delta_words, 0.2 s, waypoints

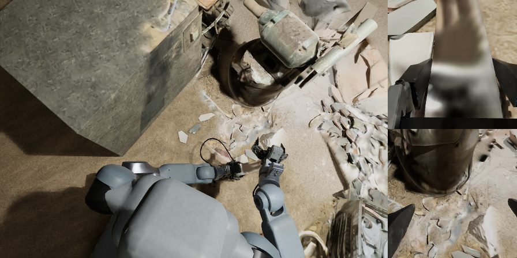R 328 1055 183, 23 57 79, 96 0 -28, 101. L 275 1415 79, 75 65 11, 18 -4 -98, 65. Camera 1428, 0 98 22, 100 0 0

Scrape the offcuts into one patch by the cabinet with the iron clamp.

L left 8 up 1 away 28 tipaway 1 ccw 5 close 40
